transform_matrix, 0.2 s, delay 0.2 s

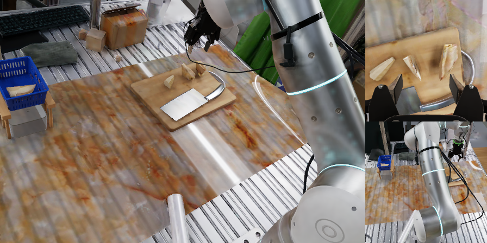R 711 -302 131, -3 0 -100, -12 -99 0, 67. Camera -22 478 804, 47 -54 -70, -55 -80 24
matrix: 0.992 -0.123 -0.029 0.711 -0.123 -0.992 0.005 -0.302 -0.029 -0.001 -1.000 0.131; gripper: 0.067

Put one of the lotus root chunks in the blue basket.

matrix: 0.970 -0.243 -0.014 0.706 -0.243 -0.970 0.003 -0.355 -0.015 0.000 -1.000 0.114; gripper: 0.066
